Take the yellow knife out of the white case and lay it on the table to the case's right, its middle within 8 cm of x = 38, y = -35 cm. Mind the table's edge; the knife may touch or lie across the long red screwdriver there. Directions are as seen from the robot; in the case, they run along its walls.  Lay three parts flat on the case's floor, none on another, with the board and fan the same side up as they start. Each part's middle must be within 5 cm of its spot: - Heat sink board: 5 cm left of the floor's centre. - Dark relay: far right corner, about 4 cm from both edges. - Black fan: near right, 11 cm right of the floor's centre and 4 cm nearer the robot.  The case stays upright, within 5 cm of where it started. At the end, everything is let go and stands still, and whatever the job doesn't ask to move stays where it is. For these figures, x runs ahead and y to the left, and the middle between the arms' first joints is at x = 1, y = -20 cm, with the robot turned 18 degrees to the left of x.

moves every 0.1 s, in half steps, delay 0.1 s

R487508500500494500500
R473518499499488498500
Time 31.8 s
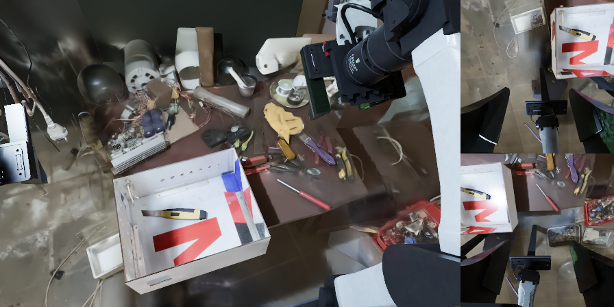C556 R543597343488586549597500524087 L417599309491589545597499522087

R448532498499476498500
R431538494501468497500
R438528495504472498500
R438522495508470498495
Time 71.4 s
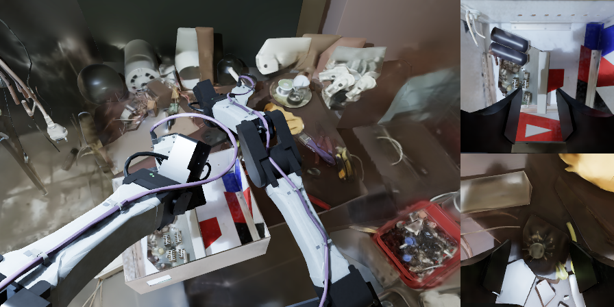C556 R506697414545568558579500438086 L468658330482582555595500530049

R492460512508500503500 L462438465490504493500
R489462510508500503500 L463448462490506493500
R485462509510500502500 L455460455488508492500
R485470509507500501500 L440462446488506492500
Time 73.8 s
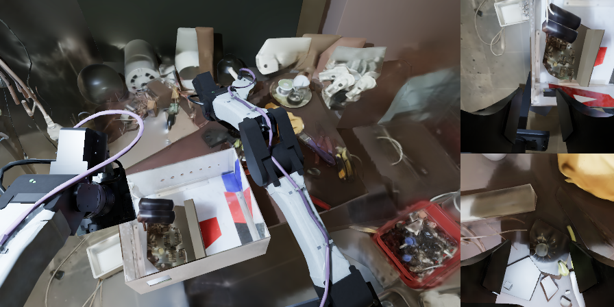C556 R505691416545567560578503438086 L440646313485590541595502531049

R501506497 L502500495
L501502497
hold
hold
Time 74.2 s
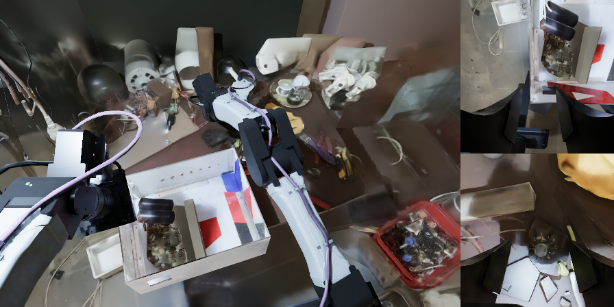C556 R505691416545567559578502438086 L440645312487590541595500531049

hold
R503510497
R504518494497498499500
R503518492
R502520495497498499500
R501518497
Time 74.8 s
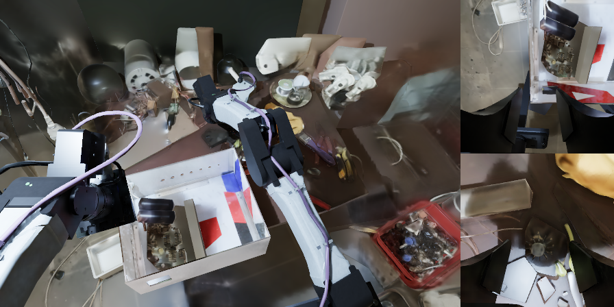C556 R506693415546567558578501438086 L440645312487590541595500531049

R500516500
R499518498498498501500
R499520498
R498522496497498499500
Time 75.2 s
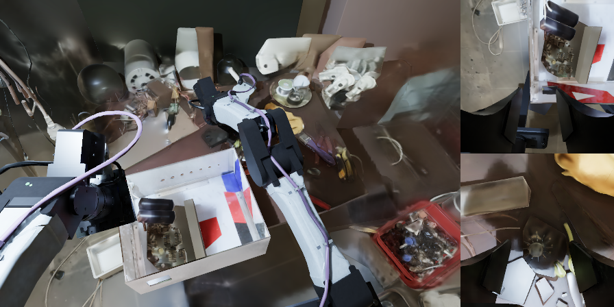C556 R506695414546568558578500438086 L440645312487590541595500531049

R498520496
R497514499
R499508503
R499506503
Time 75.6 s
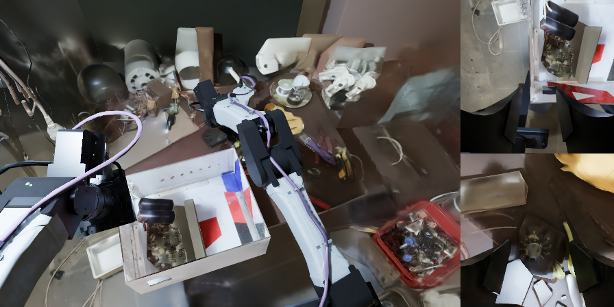C556 R507697414546568557578499438086 L440645312487590541595500531049

R498506501
R496506502
R496506502
R498506501
R500506500
R499504498
hold
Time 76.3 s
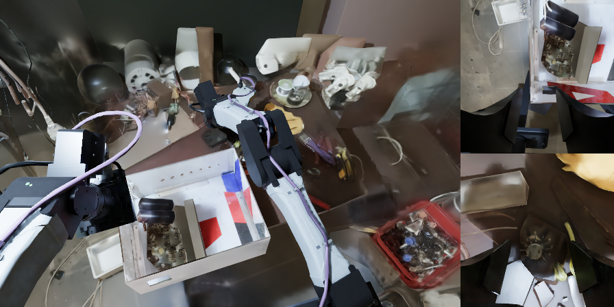C556 R506697414546568557578499438086 L440645312487590541595500531049

hold
R500500500498500501460
R500500500498500501460
R497500499498500501460
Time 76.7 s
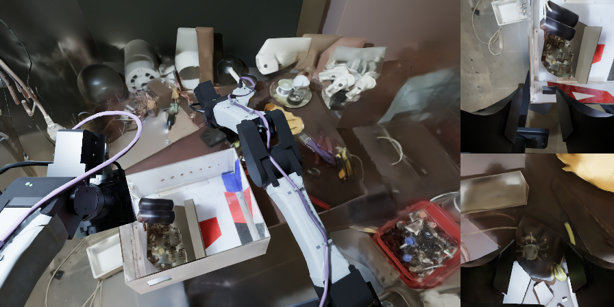C556 R506697414546568557578499438070 L440645312487590541595500531049

R497502499498500501460
R499500498498500501460
R499500498498500501460
hold
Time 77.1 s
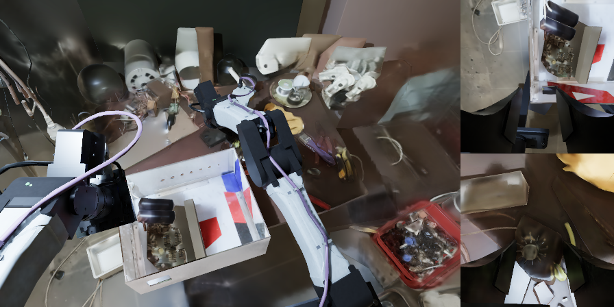C556 R506697414546568558579499438067 L440645312487590541595500531049

hold
hold
hold
R491498504
R486498509
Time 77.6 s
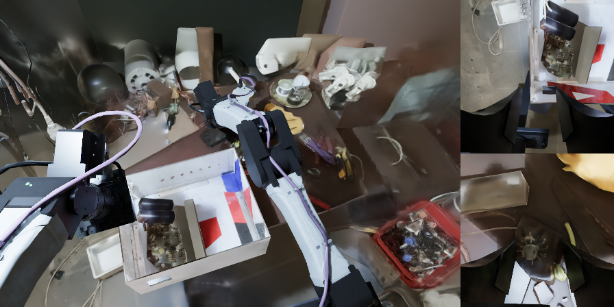C556 R506697414546568557579499438067 L440645312487590541595500531049

R483496510
R484494508
R485470507505502502490
R485448509509502505490
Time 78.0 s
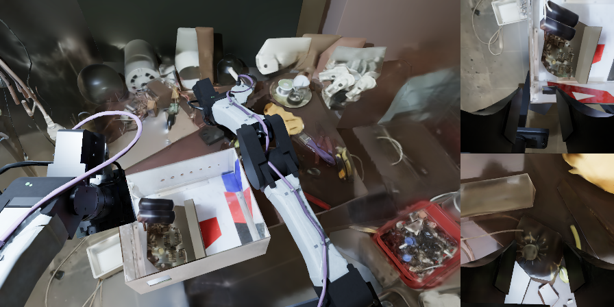C556 R505697416546568557579499438067 L440645312487590541595500531049

R485420509511500506490
R484390512514500507490
R482382513517500508490
R482356513517498508490
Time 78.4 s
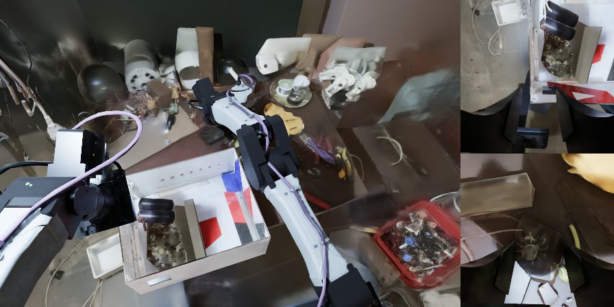C556 R505697416546568556578498438067 L440645312487590541595500531049

R482336513519496509490
R484356512517496508490
R485360507516494506490
R487364500512490503490
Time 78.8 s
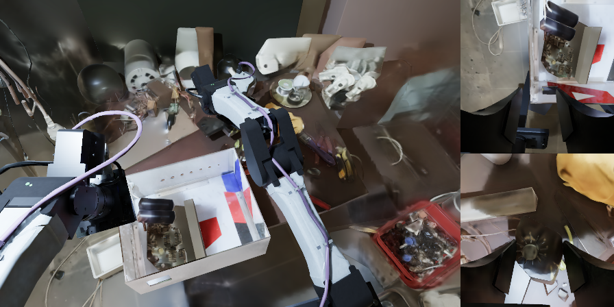C556 R505686416545568558579501438067 L440645312487590541595500531049

R490358492507484501490
R489342490507482501490
R487360495510484502490
R490384498511488504490
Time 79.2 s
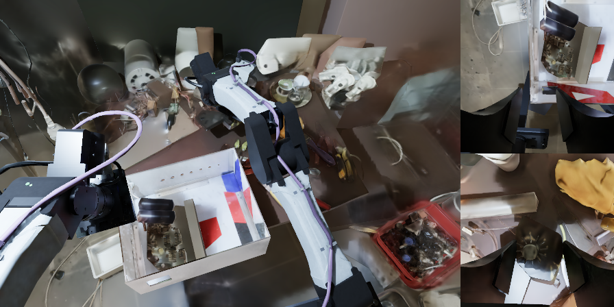C556 R504673416542568561582501443067 L440645312487590541595500531049

R490392483508482503490
R488386468504476500490
R485370467510472502490
R471354467516466506490
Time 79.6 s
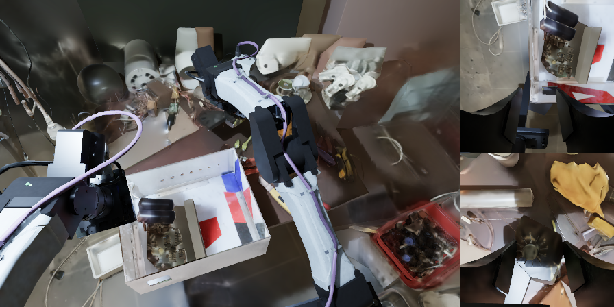C556 R506668411539570560586495449067 L440645312487590541595500531049

R465358457519460509490
R459380444518454509490
R455400437518450509490
R459416464518462511490
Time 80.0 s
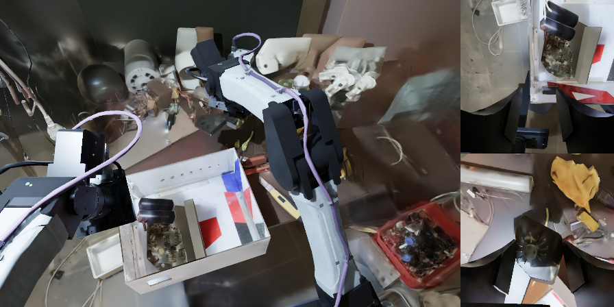C556 R504658402530571563593494463067 L440645312487590541595500531049

R456424463518460511490
R456428458518454511490
R467432462518462509490
R461426463518458511490
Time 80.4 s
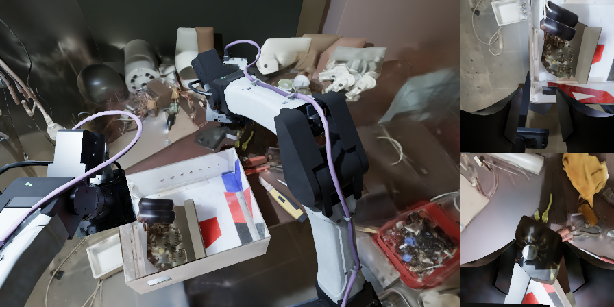C556 R501657389516574565598493484067 L440645312487590541595500531049

R455424466520454515490
R459436449517446512490
R456438443515442513490
R453440447515440513490
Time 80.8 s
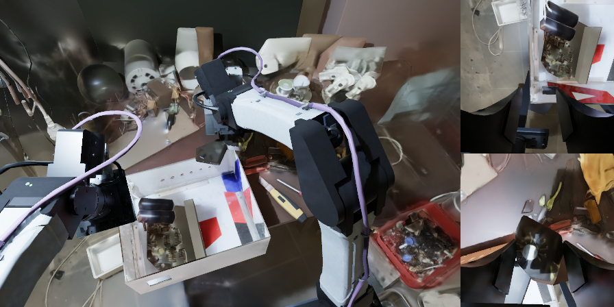C556 R499656380502576565600493505067 L440645312487590541595500531049

R454442449515438513490
R455446450515438513490
R455450450514438511490
R455452450514436511490
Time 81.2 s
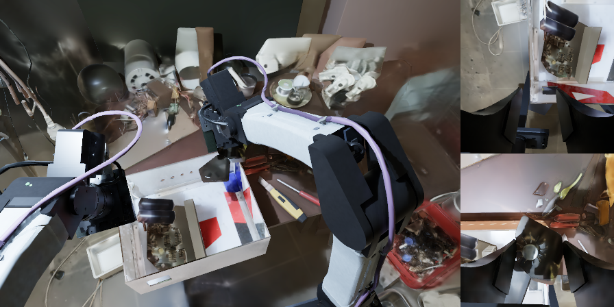C556 R496657369485579559595495531067 L440645312487590541595500531049

R454454449514436511490
R458456447512436512490
R458458447512436512490
R460460446510436513490
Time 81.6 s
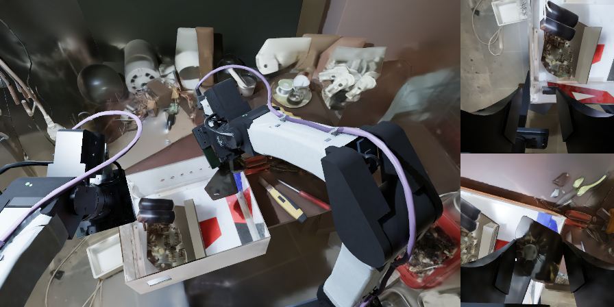C556 R494658361470581550583496556067 L440645312487590541595500531049

R461464441510436511490
R464468437507436510490
R467470434504436509490
R474470448507450510490
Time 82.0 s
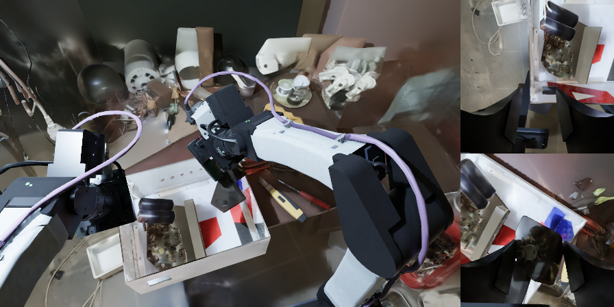C556 R490658353457582538564498577067 L440645312487590541595500531049

R476470449507456510490
R478470453507460510490
R478468453505460511490
R480468461505466511490
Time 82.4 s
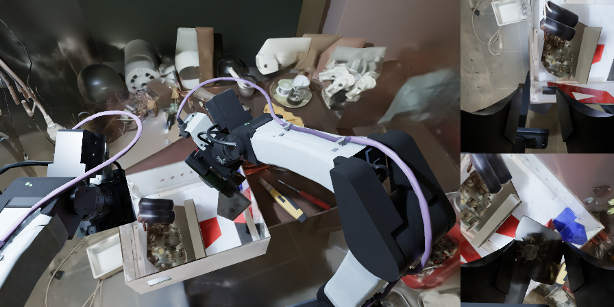C556 R489660347452583527549500587067 L440645312487590541595500531049

R483468464505470511490
R482468466508472512490
R482468466508474512490
R482468466508474512490
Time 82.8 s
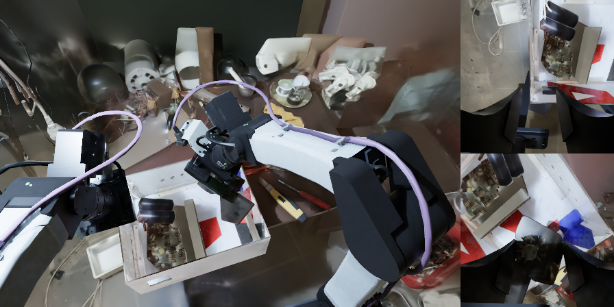C556 R488660344449584520539501592067 L440645312487590541595500531049

R484468470506480513490
R486466474506482513490
R486466475506484513490
R487466477508486512490
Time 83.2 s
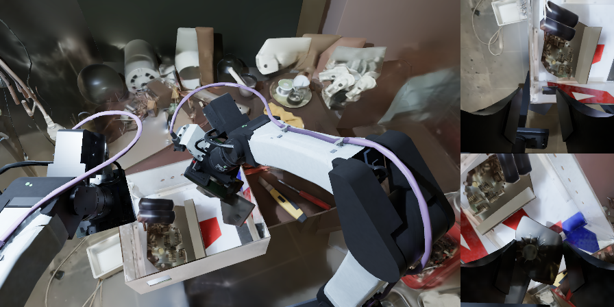C556 R487661342448584516532502595067 L440645312487590541595500531049

R487466482508488512490
R488466484508490512490
R488466484506492513490
R489466485506492513490
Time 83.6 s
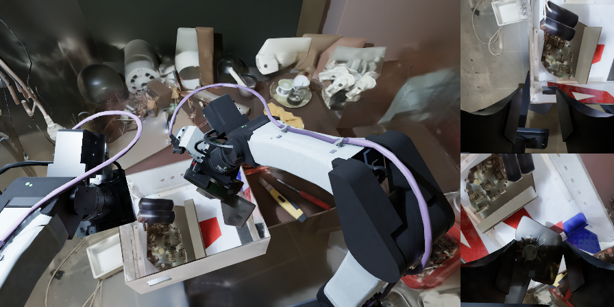C556 R487661341448584514530502595067 L440645312487590541595500531049

R488468488508494512490
R491476495506496508490
R493486499504498505490
R495496504
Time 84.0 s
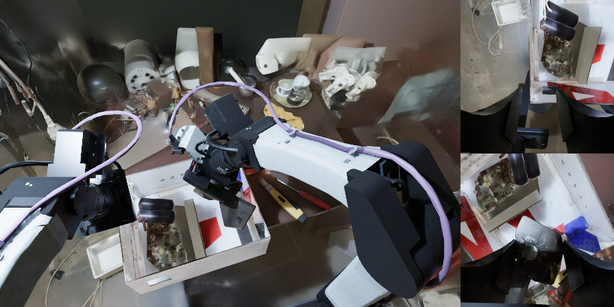C556 R486657338444582515527501596067 L440645312487590541595500531049

R496498506
R498498505
R498498505
R498498505
R498500505
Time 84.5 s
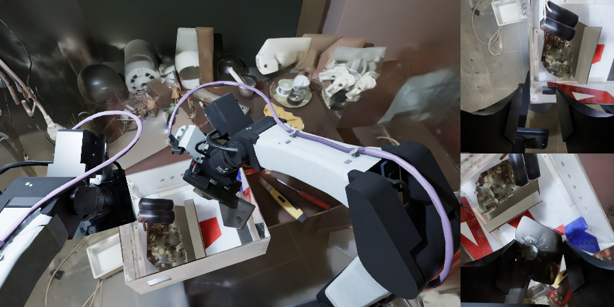C556 R486656338443581515527501596067 L440645312487590541595500531049

hold
hold
hold
hold
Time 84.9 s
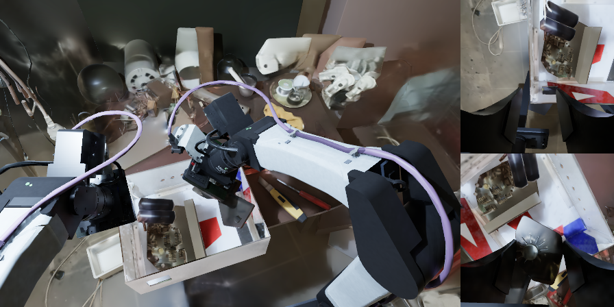C556 R485656339443581515527501596067 L440645312487590541595500531049

R503514503497500493490
R506526504496500486490
R510556507494500478490
R510584508493502475490
R512572512494502477490
R511574515500504485490
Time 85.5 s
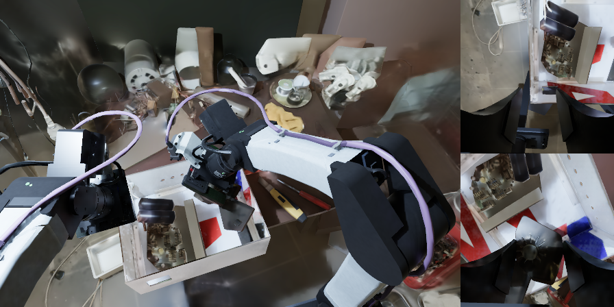C556 R486663338448585511525503597067 L440645312487590541595500531049

R508578516502504490490
R508582512503504492490
R511600506500502491490
R510596507501502493490
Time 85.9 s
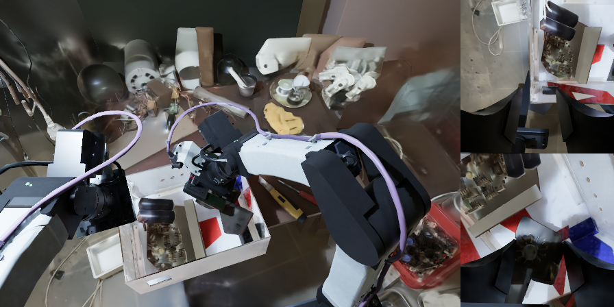C556 R486673339450586511526502597067 L440645312487590541595500531049

R507588510502502495490
R507578510504504494490
R507566510504504494490
R506556508502504495490
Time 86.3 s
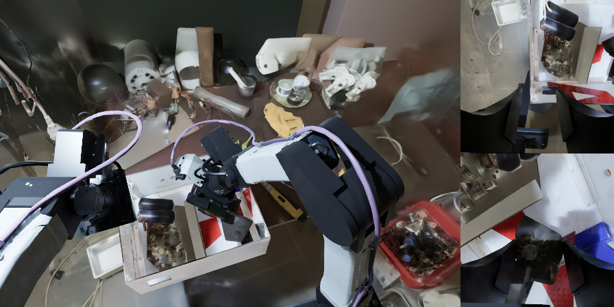C556 R486684339450586511525502597067 L440645312487590541595500531049

R509552505501504493490
R512550501498504492490
R514548498498504492490
R514542498498504490490
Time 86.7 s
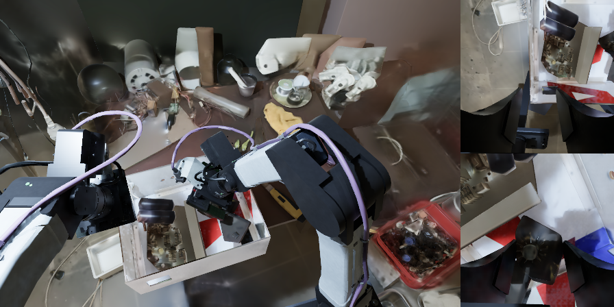C556 R485688340449585513525501597067 L440645312487590541595500531049

R515542495498504490490
R516542497498504490490
R517544494496504491490
R519546493496504491490
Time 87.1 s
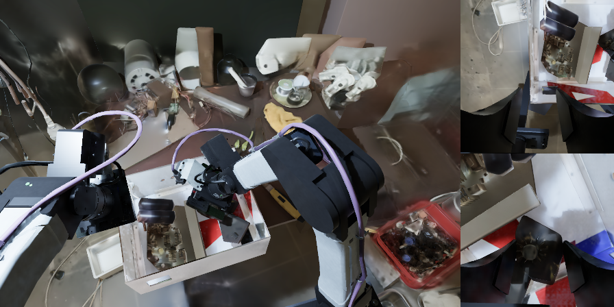C556 R485690341449585513525500597067 L440645312487590541595500531049

R519542493495504489490
R519536493496504491490
R519530493496504491490
R517528494496504491490
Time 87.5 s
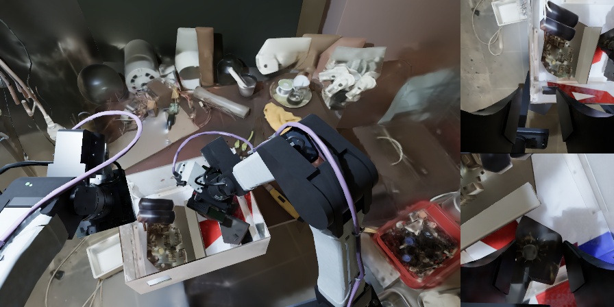C556 R485692340449585513525500597067 L440645312487590541595500531049

R519528493495504489490
R519528493495504489490
R517524494496504491490
R514516496497502493490
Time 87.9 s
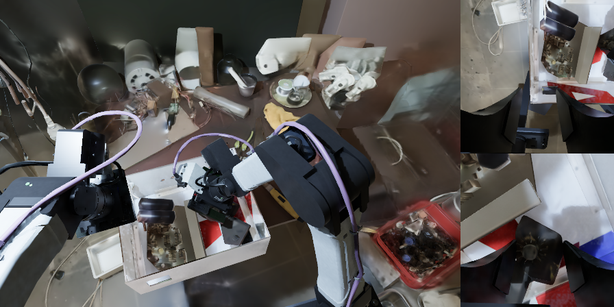C556 R486694340451586513526500597067 L440645312487590541595500531049

R507508497
R505504497
R505504497
R505504496
R505504496
R505502496
R505502496
R505502496
R503502497
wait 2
R502502499500500500519
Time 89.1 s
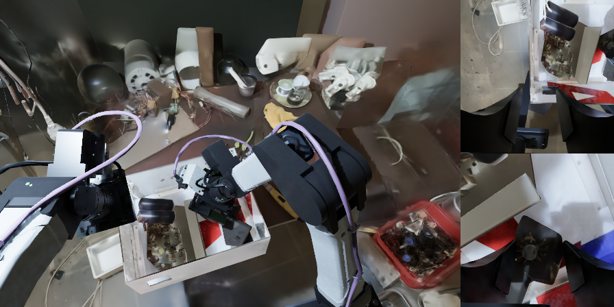C556 R486695340452587513526500597067 L440645312487590541595500531049

R502502499500500500519
R502500499500500500518
R497496503
R494494505
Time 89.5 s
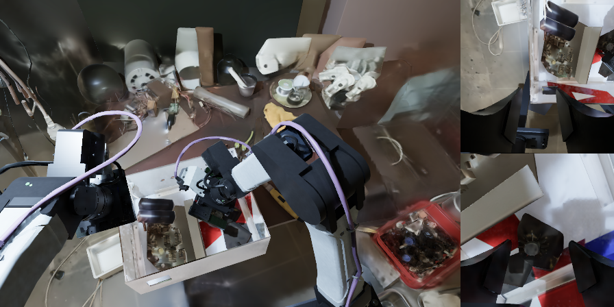C556 R488696339454588511526502596085 L440645312487590541595500531049

R494494505
R496494506
R491480513507500506500
R486464517510500508500
R482438517510500508500
R480414518510500508500
R479374516508500507500
R475348514504500505500
